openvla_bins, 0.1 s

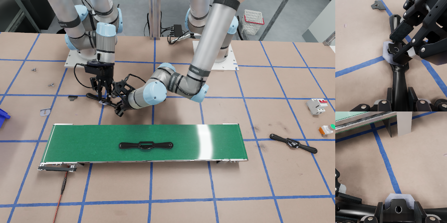R -303 -61 796, -17 91 37, -95 -24 17, 44. L -238 -26 799, -66 13 74, 38 -79 47, 25. Camera 706, 6 -50 -86

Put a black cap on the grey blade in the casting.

128 129 129 130 126 134 10 128 128 128 128 128 128 0
